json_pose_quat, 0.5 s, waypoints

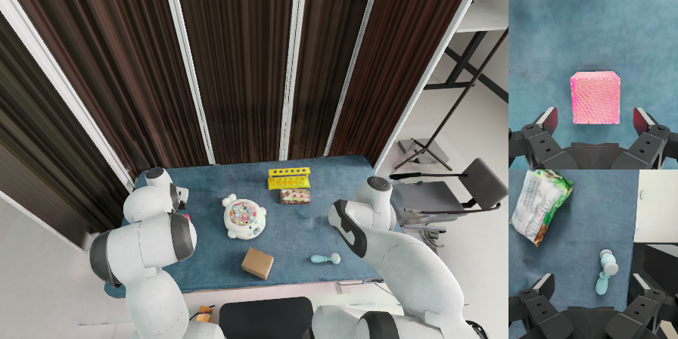R 345 -360 219, 0 0 -100, -100 -2 0, 85. L 531 382 113, 0 0 -100, -100 2 0, 85. Camera -84 22 1152, 64 -1 -76, -6 -100 -3
{"right": {"position": [0.345, -0.360, 0.219], "rotation": [0.001, -0.714, 0.700, -0.002], "gripper": 0.085}, "left": {"position": [0.531, 0.382, 0.113], "rotation": [0.000, -0.698, 0.716, 0.000], "gripper": 0.085}}

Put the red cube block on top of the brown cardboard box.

{"right": {"position": [0.345, -0.360, 0.220]}, "left": {"position": [0.530, 0.381, 0.042], "rotation": [-0.001, -0.704, 0.710, 0.001]}}
